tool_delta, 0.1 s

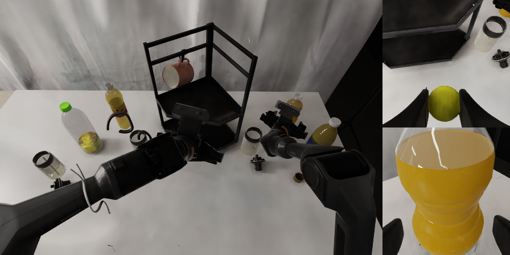R 346 637 533, 53 39 76, 82 0 -57, 90. L 2 476 320, 26 75 60, 92 -1 -39, 32. Camera 717, -2 79 62, 100 3 0

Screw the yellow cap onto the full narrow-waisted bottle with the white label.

R495499509500500500501 L500500500500500500497
